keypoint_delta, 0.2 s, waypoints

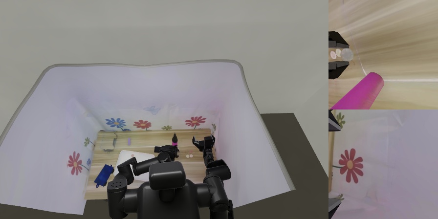R 242 1083 531, -4 30 95, 100 -4 6, 107. L 78 1319 486, 36 91 20, 13 -26 96, 25. Camera 1388, -2 82 57, 100 2 0

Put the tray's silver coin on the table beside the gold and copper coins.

R500500500500500500500500500 L546516496501501495508495514
